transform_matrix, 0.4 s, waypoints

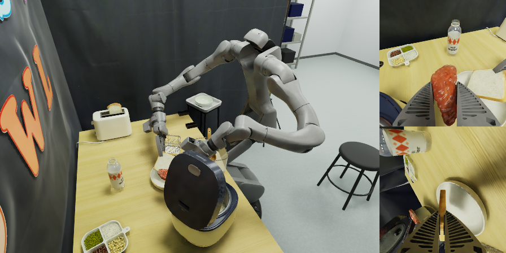R 539 66 117, 15 81 -56, -50 -43 -75, 9. L 535 260 158, 68 -24 -69, -34 -94 0, 55. Camera 722 1017 953, -28 -78 -56, -94 34 0
right matrix: 0.855 -0.496 0.154 0.539 -0.396 -0.430 0.811 0.066 -0.336 -0.754 -0.564 0.117; gripper: 0.009
left matrix: 0.654 -0.337 0.677 0.535 -0.234 -0.941 -0.243 0.260 0.720 0.000 -0.694 0.158; gripper: 0.055

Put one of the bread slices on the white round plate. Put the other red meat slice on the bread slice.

right matrix: 0.853 -0.498 0.155 0.534 -0.397 -0.428 0.812 0.090 -0.338 -0.755 -0.562 0.096; gripper: 0.008
left matrix: 0.654 -0.337 0.677 0.535 -0.234 -0.941 -0.243 0.261 0.720 0.000 -0.694 0.158; gripper: 0.016
